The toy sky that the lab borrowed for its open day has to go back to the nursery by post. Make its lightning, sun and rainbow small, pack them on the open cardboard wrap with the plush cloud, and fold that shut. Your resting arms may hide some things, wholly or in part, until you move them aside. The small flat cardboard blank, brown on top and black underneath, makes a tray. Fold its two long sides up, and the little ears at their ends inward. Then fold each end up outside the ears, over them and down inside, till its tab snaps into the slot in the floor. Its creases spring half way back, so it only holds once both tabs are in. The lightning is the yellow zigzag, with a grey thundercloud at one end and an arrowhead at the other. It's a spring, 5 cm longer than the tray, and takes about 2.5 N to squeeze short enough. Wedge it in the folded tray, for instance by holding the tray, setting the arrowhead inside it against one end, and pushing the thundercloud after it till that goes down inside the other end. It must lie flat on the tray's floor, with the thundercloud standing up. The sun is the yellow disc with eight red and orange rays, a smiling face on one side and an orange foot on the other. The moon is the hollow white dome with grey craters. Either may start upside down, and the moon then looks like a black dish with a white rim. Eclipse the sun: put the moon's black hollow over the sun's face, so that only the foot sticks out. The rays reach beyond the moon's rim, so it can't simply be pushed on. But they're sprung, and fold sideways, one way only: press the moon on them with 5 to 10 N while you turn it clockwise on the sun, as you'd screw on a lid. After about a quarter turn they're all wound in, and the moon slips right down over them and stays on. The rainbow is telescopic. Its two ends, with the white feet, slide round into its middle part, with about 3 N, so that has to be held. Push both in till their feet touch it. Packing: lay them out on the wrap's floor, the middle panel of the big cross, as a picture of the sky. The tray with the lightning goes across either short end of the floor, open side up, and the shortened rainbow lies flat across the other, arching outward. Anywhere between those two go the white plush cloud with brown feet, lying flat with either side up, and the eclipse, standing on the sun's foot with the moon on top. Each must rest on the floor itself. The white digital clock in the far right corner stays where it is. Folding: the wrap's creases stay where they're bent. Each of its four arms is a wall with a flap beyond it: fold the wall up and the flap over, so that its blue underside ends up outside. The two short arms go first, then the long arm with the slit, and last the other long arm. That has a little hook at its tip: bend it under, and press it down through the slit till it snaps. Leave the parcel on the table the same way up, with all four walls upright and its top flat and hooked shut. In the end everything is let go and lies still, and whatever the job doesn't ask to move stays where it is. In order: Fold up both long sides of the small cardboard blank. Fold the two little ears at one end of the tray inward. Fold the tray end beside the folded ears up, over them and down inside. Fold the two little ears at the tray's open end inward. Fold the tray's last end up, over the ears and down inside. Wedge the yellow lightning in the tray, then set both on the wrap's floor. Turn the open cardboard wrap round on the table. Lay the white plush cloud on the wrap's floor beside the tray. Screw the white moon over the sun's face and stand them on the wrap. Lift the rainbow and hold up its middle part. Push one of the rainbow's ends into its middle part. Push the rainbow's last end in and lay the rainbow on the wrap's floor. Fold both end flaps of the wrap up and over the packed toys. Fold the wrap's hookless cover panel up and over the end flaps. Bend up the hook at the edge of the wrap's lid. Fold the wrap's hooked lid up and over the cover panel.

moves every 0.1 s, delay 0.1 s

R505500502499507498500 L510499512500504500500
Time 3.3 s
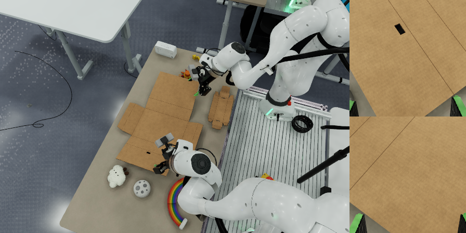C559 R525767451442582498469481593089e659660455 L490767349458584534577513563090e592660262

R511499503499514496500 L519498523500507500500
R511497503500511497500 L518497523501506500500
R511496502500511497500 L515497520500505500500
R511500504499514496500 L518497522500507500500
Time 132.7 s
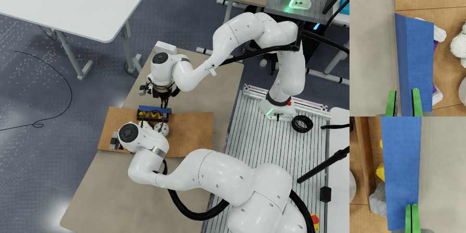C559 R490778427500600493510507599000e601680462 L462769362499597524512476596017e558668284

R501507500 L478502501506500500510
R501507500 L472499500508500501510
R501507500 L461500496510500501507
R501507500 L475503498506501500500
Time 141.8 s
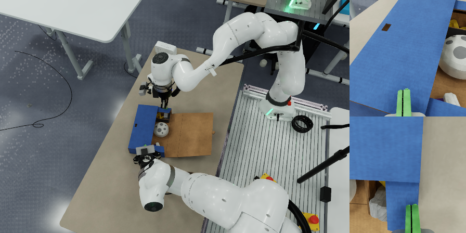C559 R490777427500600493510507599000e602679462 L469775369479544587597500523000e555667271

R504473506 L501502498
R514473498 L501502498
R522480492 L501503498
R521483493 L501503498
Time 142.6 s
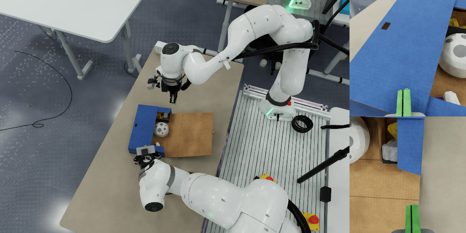C559 R505760423500600493509507599000e616669459 L468775369479545587597500523000e555667272

R521493491 L502502499
R525494489 L501502499
R533490484 L501502499
R523490490 L501502499
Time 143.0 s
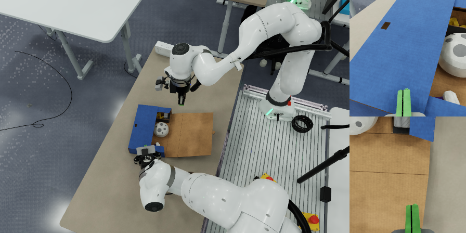C559 R515756418500600493509507599000e625665456 L469775369479545587597501523000e555667272

R520496490500500498500 L501502499
R524499487499500496500 L501502499
R532495480500500496500 L501502499
R522494488 L501502499
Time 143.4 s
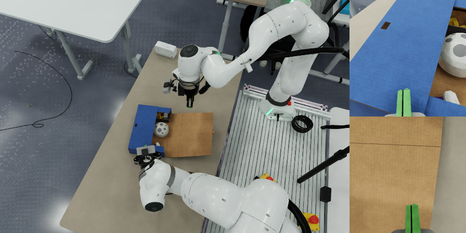C559 R525754412504600493510506599000e631663453 L469775369479545587597500523000e555667272

R520498488500500494500 L501502499
R522502484499500489500 L501502499
R529499477500500487500 L501502499
R518497485500500493500 L501502499
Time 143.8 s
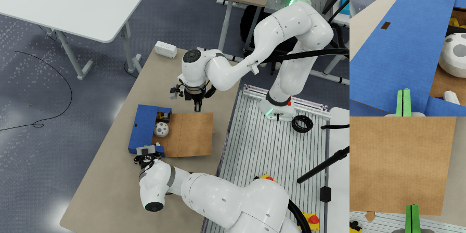C559 R535754406516598494510504599000e633663451 L469775369479545587597500523000e555667272

R518500486500500493500 L501502499
R522503482500500490500 L501502499
R527503475500499488500 L501502499
R516500483500500492500 L501502499
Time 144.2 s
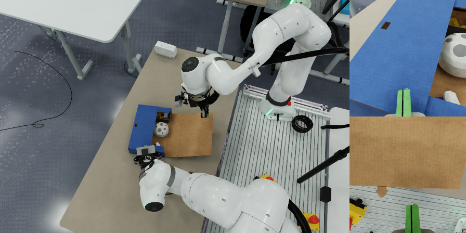C559 R545754398529595495510502600000e630664451 L469775369479545587597500523000e555667272

R513500489500500493500 L501502499
R514501488500500493500 L501502499
R515502486500500494500 L501502499
R511501490500500496500 L501502499
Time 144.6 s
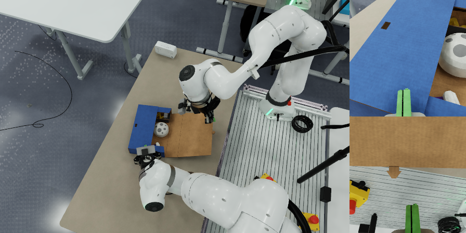C559 R550755393538592495510501600000e626665451 L469775369479545587597500523000e555667272

R508500493500500496500 L501502499
R507500493499500496500 L501502499
R506501493499500497500 L501502499
R506500495500500498500 L501502499
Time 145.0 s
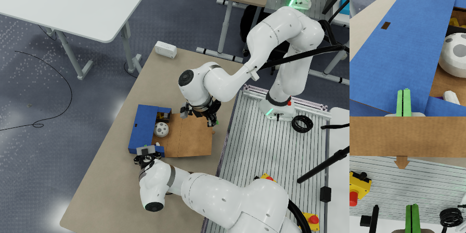C559 R553755391543590495510501600000e624666451 L469775369479545587597500523000e555667272

R507500494500500498500 L501502499
R506501494500500497500 L501502499
R504501496 L501502499
R501500498 L501502499
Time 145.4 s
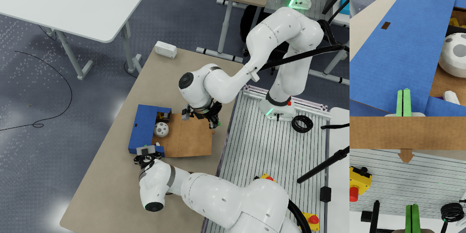C559 R555755389546589496510500600000e623666451 L469775369479545587597500523000e555667272

L501502499
L501502499
L501502499
L501502499
L501502499
L501502499
L501502499
L501502499
L501502499
R502512498 L501504499
R503524496499501500500 L501506499
